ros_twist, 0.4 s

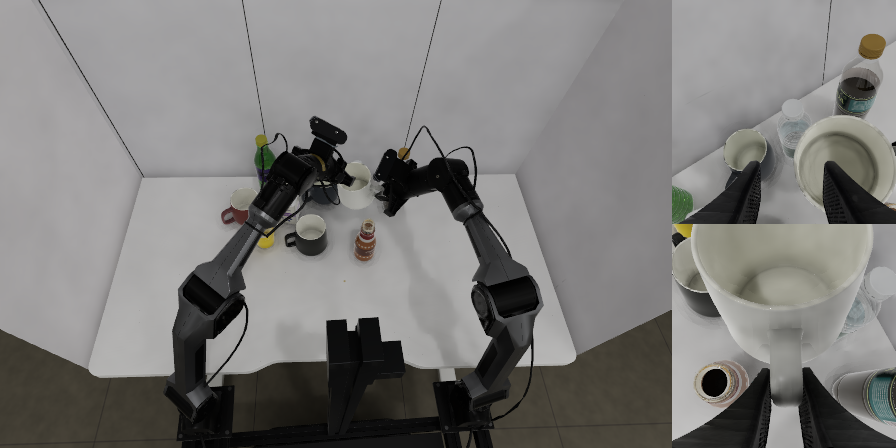R 428 -116 235, 38 46 -80, 89 -43 17, 14. L 448 1 321, 67 -35 -65, -53 -84 -9, 35. Camera -148 27 1010, 53 -3 -85, -2 -100 2

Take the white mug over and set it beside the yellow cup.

right_twist: {linear: {x: -0.001, y: -0.003, z: -0.001}, angular: {x: -0.01, y: 0.01, z: 0.00}}
right_gripper: {position: 0.000}
left_twist: {linear: {x: -0.002, y: 0.003, z: 0.001}, angular: {x: 0.00, y: 0.00, z: 0.00}}
left_gripper: {position: 0.034}
